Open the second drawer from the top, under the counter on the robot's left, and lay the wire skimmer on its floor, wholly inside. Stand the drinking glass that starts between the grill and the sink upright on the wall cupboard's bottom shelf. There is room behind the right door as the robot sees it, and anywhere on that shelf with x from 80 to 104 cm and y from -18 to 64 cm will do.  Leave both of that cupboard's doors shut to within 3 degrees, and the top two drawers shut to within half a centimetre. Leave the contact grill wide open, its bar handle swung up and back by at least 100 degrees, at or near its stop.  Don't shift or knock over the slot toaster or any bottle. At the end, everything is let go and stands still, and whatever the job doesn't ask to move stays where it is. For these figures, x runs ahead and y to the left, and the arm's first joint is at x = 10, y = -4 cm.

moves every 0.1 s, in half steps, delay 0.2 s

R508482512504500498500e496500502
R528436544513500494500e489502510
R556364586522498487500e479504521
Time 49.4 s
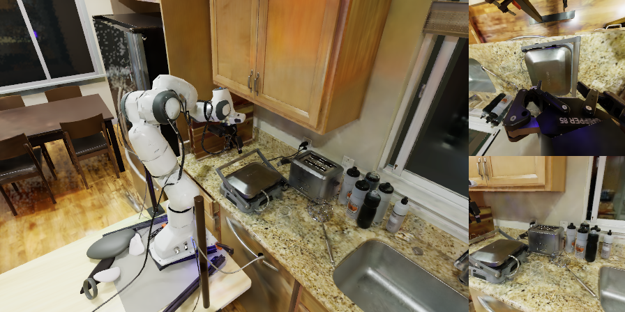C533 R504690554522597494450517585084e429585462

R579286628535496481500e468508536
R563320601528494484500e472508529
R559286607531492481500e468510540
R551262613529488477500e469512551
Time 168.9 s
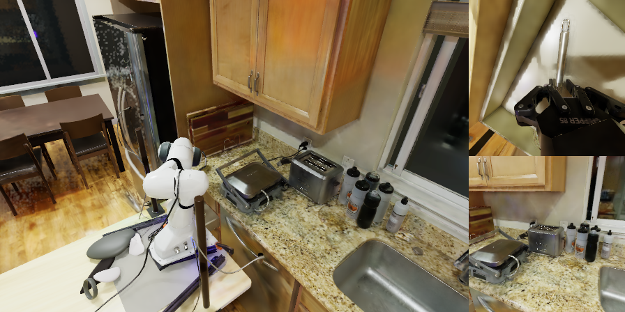C533 R392838586495597477533523592036e432681539

R474340497503492501500
R471370483506478504500
R472410469507464505500
R472450460511454508500
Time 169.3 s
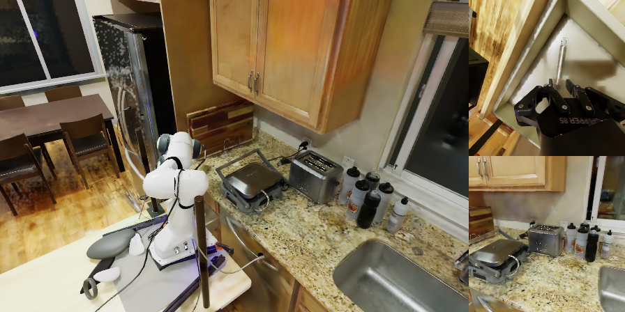C533 R387823589494598479529522593036e432670540

R469476460511448513500
R466486463513446514500
R465486470514446515500
R463482476514446515500
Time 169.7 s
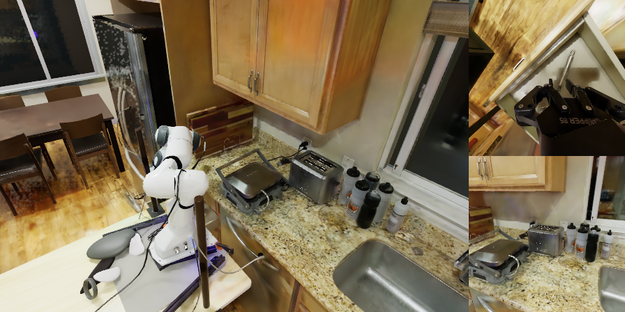C533 R381815584494598482508519598036e432660540

R463480478514446515500
R462478481514446515500
R462478481514446515500
R463478483514446515500
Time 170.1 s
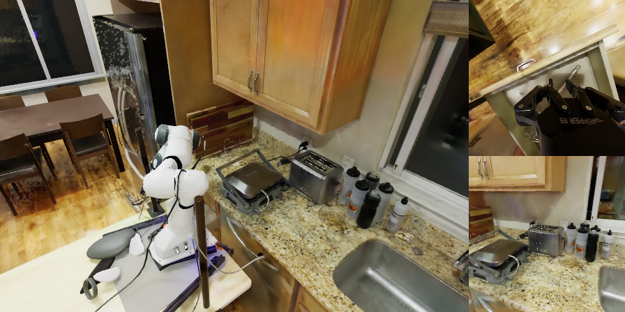C533 R374814579490599486481512597036e431659540

R463478483514446515500
R463480483514446515500
R463480483516446514500
R463482483516446514500
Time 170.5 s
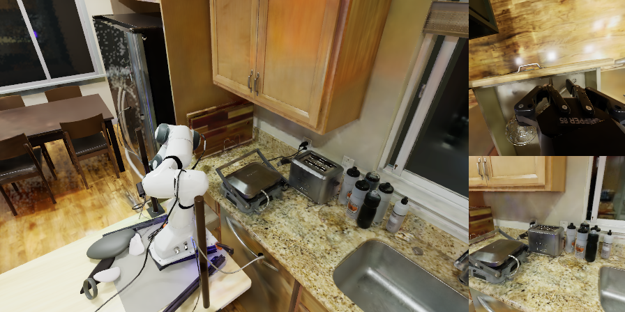C533 R367812576485598489455503589036e432658540

R462482481516446514500
R460482482514446515500
R461482484514446515500
R458498483514446515500
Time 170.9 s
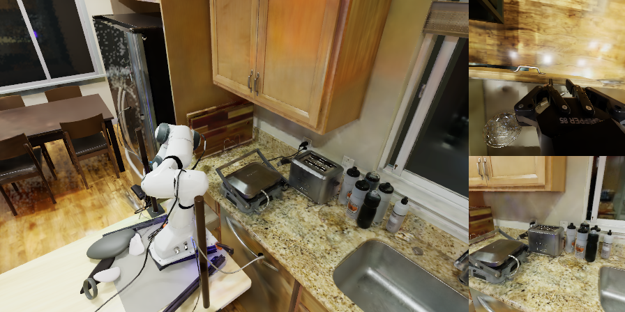C533 R360810572481598491433493574036e432658540

R455516482514448515500
R463540485510464511500
R471556492506478508500
R479562502505490506500
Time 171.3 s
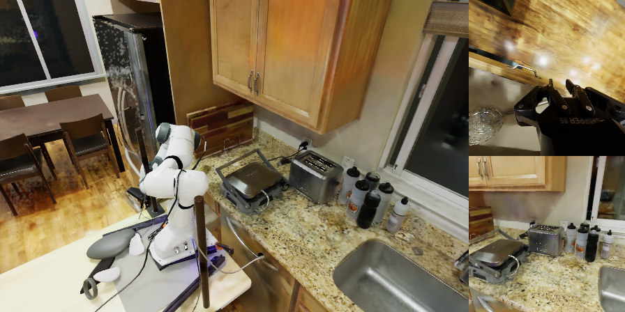C533 R354808568477597491417485554036e432659540

R481560512506494504500
R483554515507496501500
R485548519507496501500
R486542520507496501500
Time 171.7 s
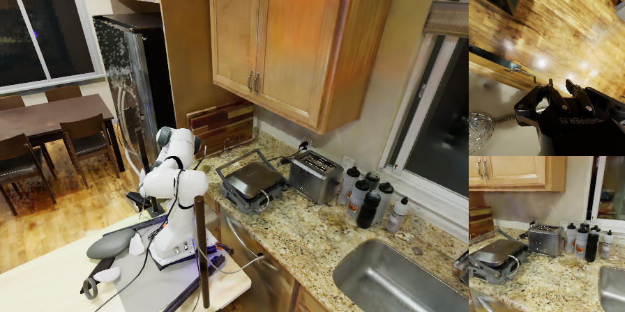C533 R352814564474596489415483549036e432665541

R487538520506496499500
R489538519506498499500
R491538518506498499500
R491536518506498499500
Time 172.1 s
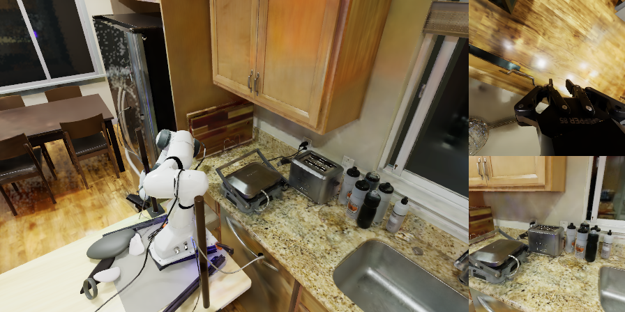C533 R351817564474596489414482549036e431668540

R494530519508496498500
R494524519508496498500
R495520518508496498500
R495518518506498499500
